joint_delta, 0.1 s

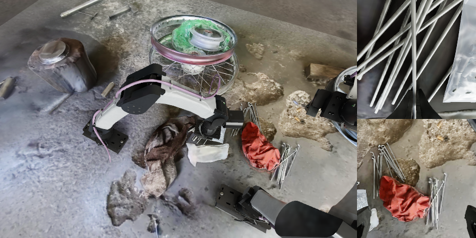R joints -13 76 90 -77 -6 -12, 284 -358 311, 46 0 -89, 0 -100 1, 90. L joints -64 133 100 -59 0 -78, 189 -78 16, -2 3 -100, 24 -97 -3, 2. Camera -87 -87 714, 39 19 -90, 45 -89 0

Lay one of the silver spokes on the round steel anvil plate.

L500500500500500500498
